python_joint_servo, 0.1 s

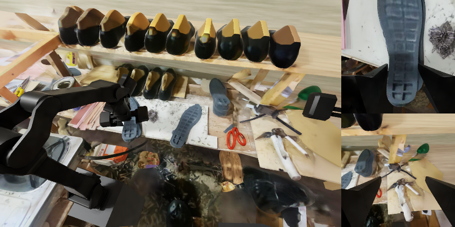R joints -1 71 73 -44 1 0, 354 -319 274, 74 -3 -67, -2 -100 1, 86. L joints -3 91 55 -45 -5 -27, 292 309 50, 15 7 -99, 42 -91 0, 56. Camera 3 36 591, 58 16 -80, 26 -97 -1
right.servo_j([-0.013, 1.242, 1.276, -0.775, 0.018, -0.007])
right.gripper.move(0.086)
left.servo_j([-0.050, 1.581, 0.954, -0.794, -0.081, -0.474])
left.gripper.move(0.056)

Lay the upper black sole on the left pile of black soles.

left.servo_j([-0.050, 1.582, 0.952, -0.790, -0.081, -0.474])
left.gripper.move(0.079)
